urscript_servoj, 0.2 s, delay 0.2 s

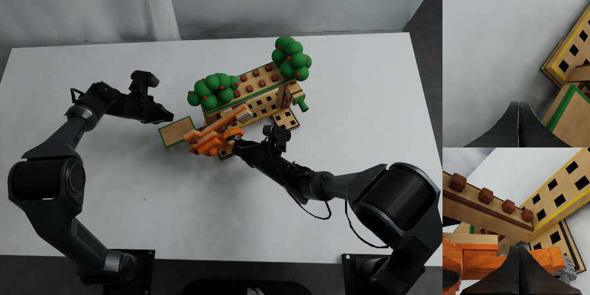R joints 44 110 -38 -1 -44 57, 319 17 98, 64 66 -40, 13 -61 -78, 0. L joints 4 110 -70 -41 50 53, 402 215 94, 21 -52 -83, -42 -81 40, 0. Camera -2 -2 869, 37 8 -93, 2 -100 -8
servoj([0.7708, 1.9283, -0.6580, -0.0210, -0.7593, 0.9924]) # right
rq_move(255) # right
servoj([0.0643, 1.9130, -1.2166, -0.7150, 0.8731, 0.9193]) # left
rq_move(255) # left

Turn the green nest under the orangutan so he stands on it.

servoj([0.8074, 1.9477, -0.6696, -0.0131, -0.7677, 1.0433]) # right
servoj([0.1052, 1.8260, -1.0749, -0.7440, 0.8539, 1.0009]) # left
